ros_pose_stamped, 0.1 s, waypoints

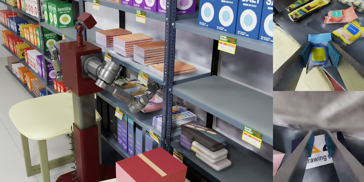R 650 -240 64, 71 15 -69, 21 -98 0, 24. L 335 443 19, 49 45 -75, 68 -73 0, 37. Camera -848 -1966 1091, 50 78 -38, 84 -54 0
right_pose: {position: {x: 0.6502, y: -0.2398, z: 0.0644}, orientation: {x: -0.914, y: -0.095, z: -0.392, w: 0.040}}
right_gripper: {position: 0.0241}
left_pose: {position: {x: 0.3347, y: 0.4426, z: 0.0187}, orientation: {x: -0.869, y: -0.343, z: -0.332, w: 0.130}}
left_gripper: {position: 0.0371}

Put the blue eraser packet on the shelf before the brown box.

right_pose: {position: {x: 0.6501, y: -0.2398, z: 0.0642}, orientation: {x: -0.914, y: -0.095, z: -0.392, w: 0.040}}
right_gripper: {position: 0.0238}
left_pose: {position: {x: 0.3347, y: 0.4426, z: 0.0187}, orientation: {x: -0.871, y: -0.340, z: -0.330, w: 0.131}}
left_gripper: {position: 0.0315}
